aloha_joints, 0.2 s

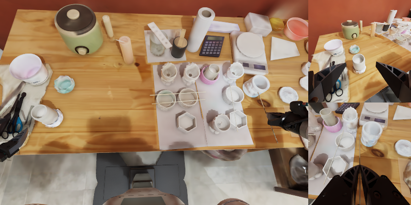R joints 2 30 -7 -108 62 50 29, 310 -526 107, 53 6 -85, 12 -99 0, 2. L joints 130 -63 -167 -129 -16 49 -83, 257 405 192, 75 -32 -58, -41 -91 -2, 90. Camera 146 1 721, 34 -7 -94, -3 -100 7
[2.268, -1.099, -2.914, -2.260, -0.272, 0.853, -1.449, 1.00, 0.040, 0.516, -0.114, -1.879, 1.075, 0.880, 0.512, 0.02]

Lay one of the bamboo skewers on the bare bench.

[2.268, -1.099, -2.914, -2.260, -0.272, 0.853, -1.449, 1.00, -0.009, 0.500, -0.069, -1.852, 0.993, 0.825, 0.646, 0.00]
